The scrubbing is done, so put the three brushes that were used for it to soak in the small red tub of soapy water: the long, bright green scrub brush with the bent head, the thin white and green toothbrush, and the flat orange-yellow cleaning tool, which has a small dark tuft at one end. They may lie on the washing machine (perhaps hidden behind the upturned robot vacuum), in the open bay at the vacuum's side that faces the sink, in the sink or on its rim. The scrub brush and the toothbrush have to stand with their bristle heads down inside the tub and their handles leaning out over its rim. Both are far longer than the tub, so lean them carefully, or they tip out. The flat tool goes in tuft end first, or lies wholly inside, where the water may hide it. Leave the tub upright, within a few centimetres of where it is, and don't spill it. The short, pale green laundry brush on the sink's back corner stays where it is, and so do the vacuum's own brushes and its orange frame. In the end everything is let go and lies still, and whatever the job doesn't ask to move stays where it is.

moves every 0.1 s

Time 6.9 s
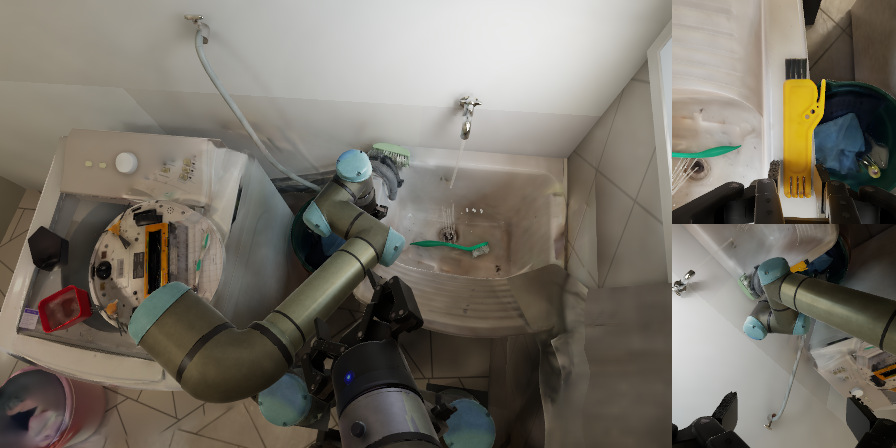C568 R483627275474564572424533444088 L480773358500600500403500525031

L500503500
L500503500
L500502500
hold
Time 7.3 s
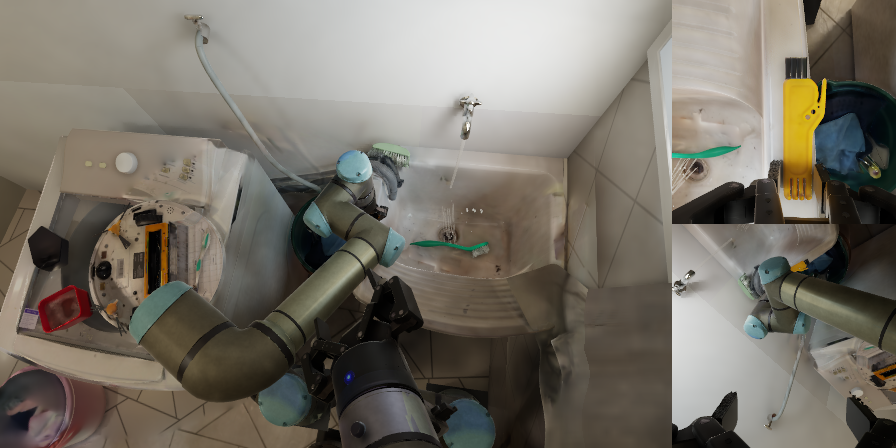C568 R483627275474564572424533444088 L480774358500600500403500525031

hold
hold
hold
L500501500
hold
L500502500
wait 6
L500501500
hold
hold
hold
hold
hold
L500501500
hold
hold
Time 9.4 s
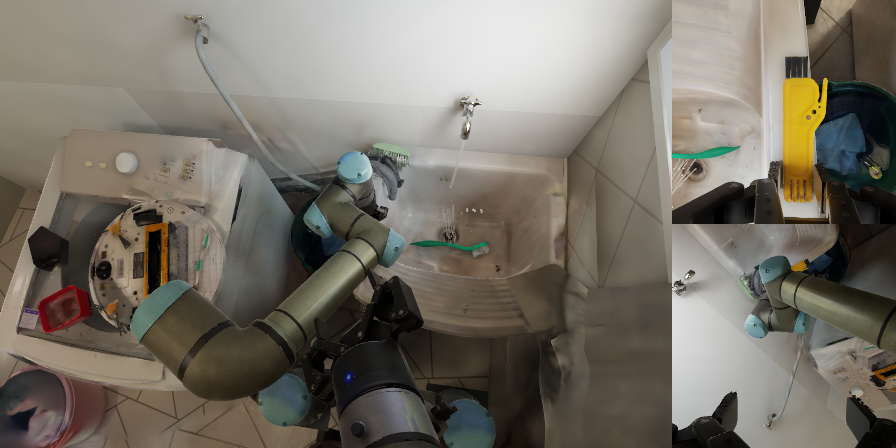C568 R483627275474564572424533444088 L480775358500600500403500525031

hold
hold
hold
L500501500
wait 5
L500499500
L500499500500500500469
L500499499500500500469
L500499500500500500470
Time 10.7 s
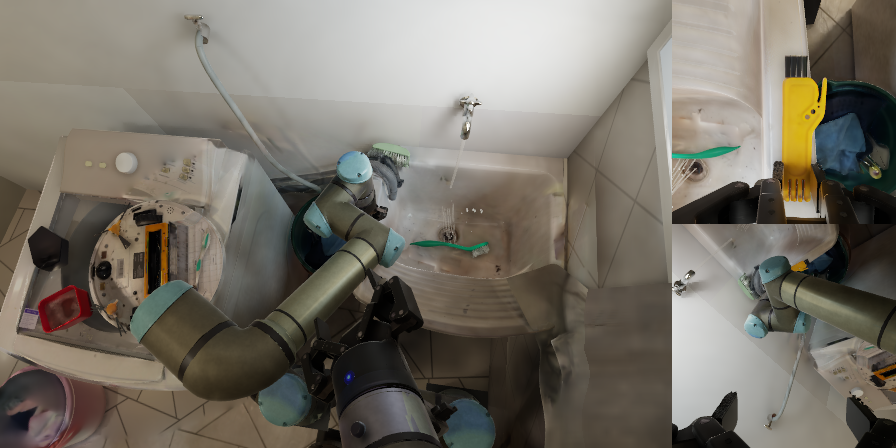C568 R483627275474564572424533444088 L480775358500600500403500526024

L499497500500500500475
L500498500501500500475
L500497500500500500475
L500498500
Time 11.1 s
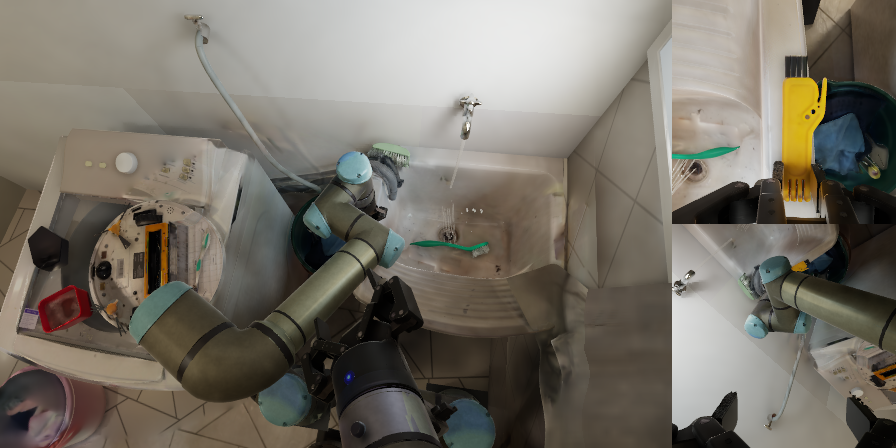C568 R483627275474564572424533444088 L480774357500600500403500526024

L501498501
hold
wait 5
L500495500
L500489500
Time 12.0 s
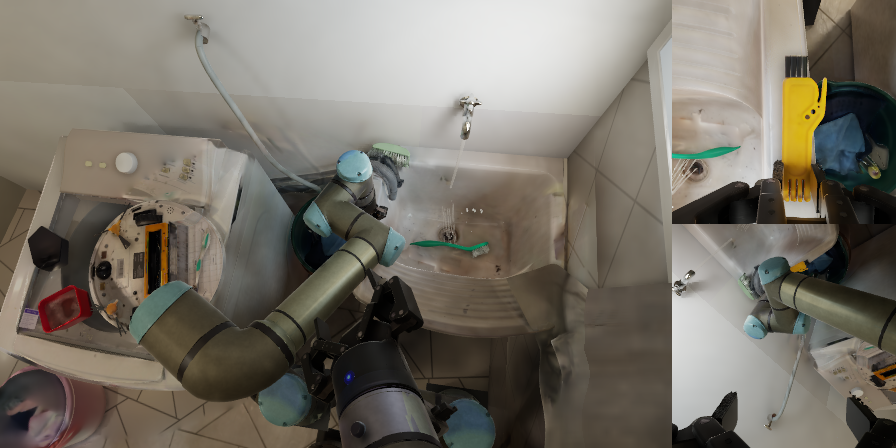C568 R483627275474564572424533444088 L480774358500600500403500526024

L500484500
L500482500
L500483500
L500482500
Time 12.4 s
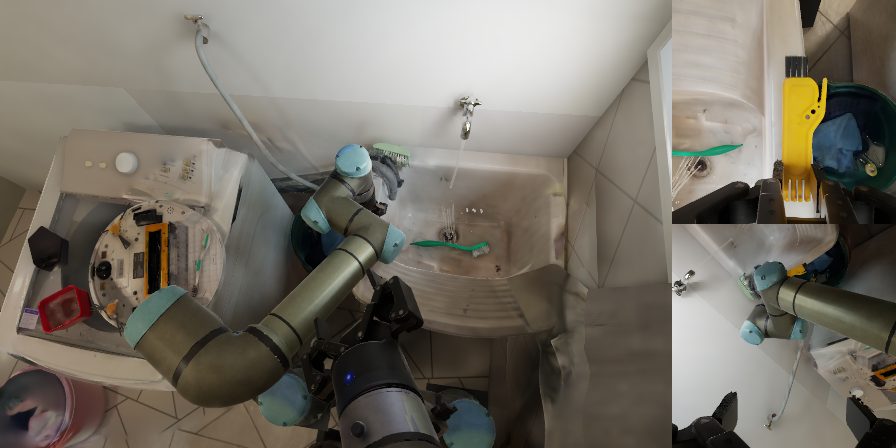C568 R483627275474564572424533444088 L480768358500600500403500526024

L500483500
L500486500
L500493500
L500497500
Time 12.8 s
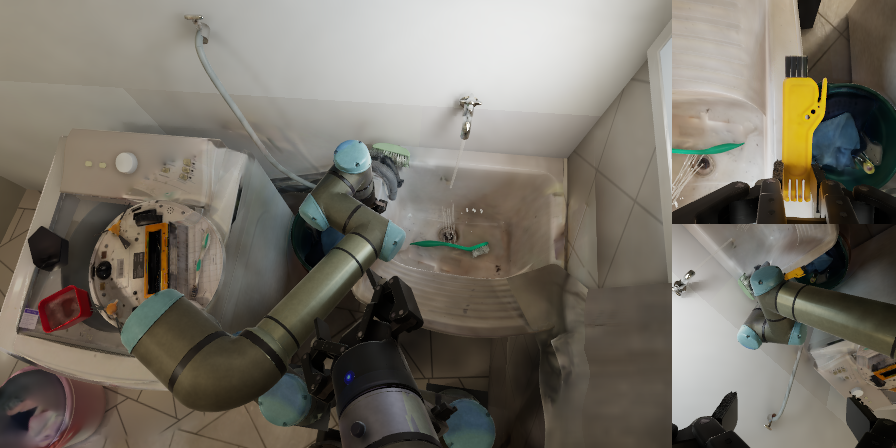C568 R483627275474564572424533444088 L480764358500600500403500526024

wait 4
L497499501
L488496503500500499490
L475491505499500498490
L462486507498501496490
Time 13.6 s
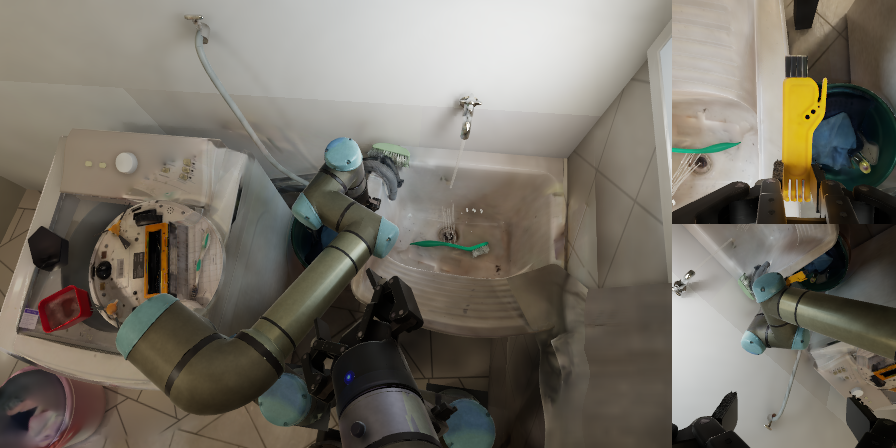C568 R483627275474564572424533444088 L475762359502600499403502526024

L450482507497501495490
L439478506497502493490
L429473504498502492490
L422469500499502491490
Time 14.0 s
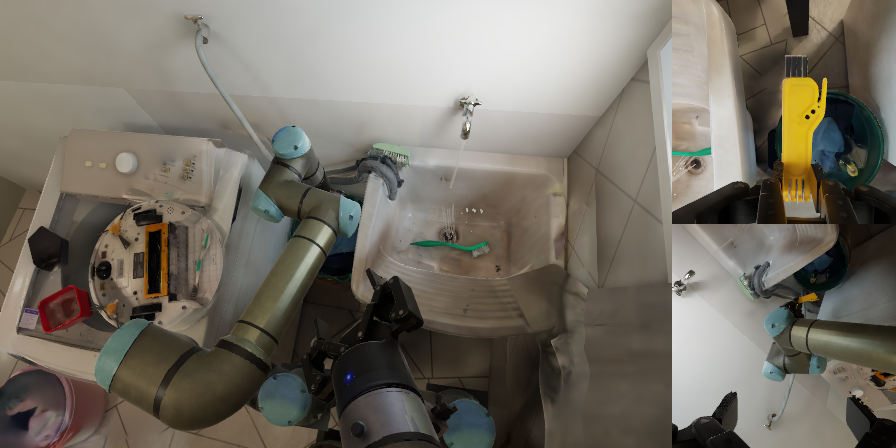C568 R483627275474564572424533444088 L452753361510599496404511528024

L417466494501502490490
L413464487502502489490
L412462481504502488490
L413460474506501489490
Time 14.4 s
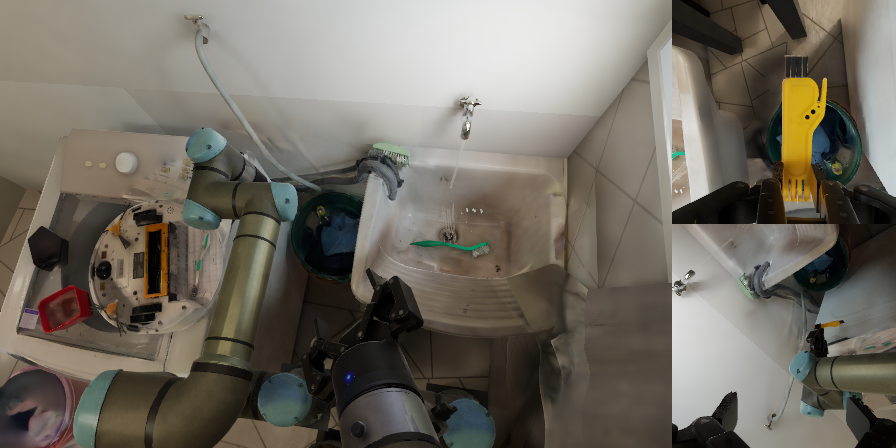C568 R483627275474564572424533444088 L421740356524597498407523530024

L416458467508501489490
L420458461510501490490
L426458457511501491490
L432459453513500492490
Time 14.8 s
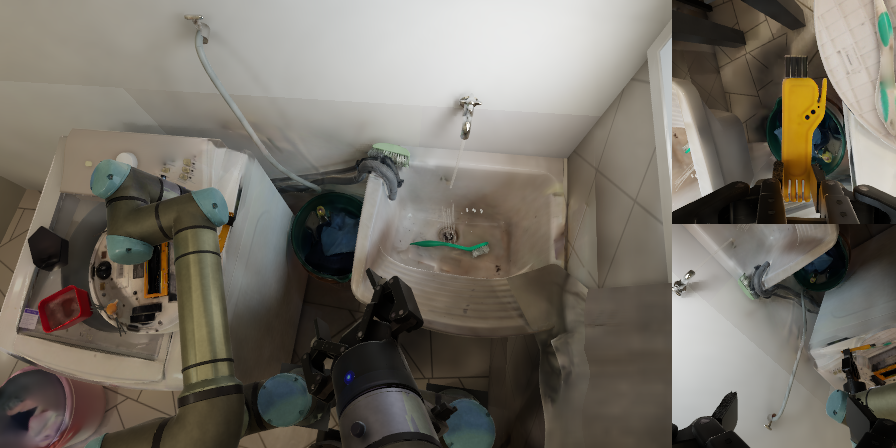C568 R483627275474564572424533444088 L393725341535593510411530534024

L440460452514500494490
L448462452514499495490
L457465454513499497490
L465469457512499498490
